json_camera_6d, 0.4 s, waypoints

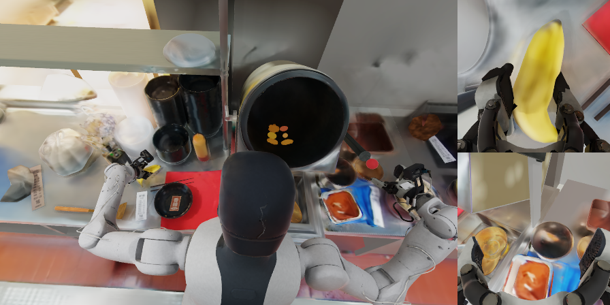R 611 78 913, -41 -60 69, 91 -34 24, 121. L -457 102 1299, 22 -2 98, 74 65 -15, 45. Camera 1331, 1 -54 -84
{"right": {"position": [0.611, 0.078, 0.913], "rotation": [-0.085, -0.723, -0.686, 0.910, -0.337, 0.242], "gripper": 0.121}, "left": {"position": [-0.457, 0.102, 1.299], "rotation": [0.637, -0.756, -0.154, 0.740, 0.655, -0.153], "gripper": 0.045}}

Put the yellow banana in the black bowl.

{"right": {"position": [0.611, 0.078, 0.913], "rotation": [-0.085, -0.723, -0.686, 0.910, -0.337, 0.242], "gripper": 0.121}, "left": {"position": [-0.399, 0.118, 1.224], "rotation": [0.601, -0.786, -0.146, 0.776, 0.617, -0.129], "gripper": 0.039}}
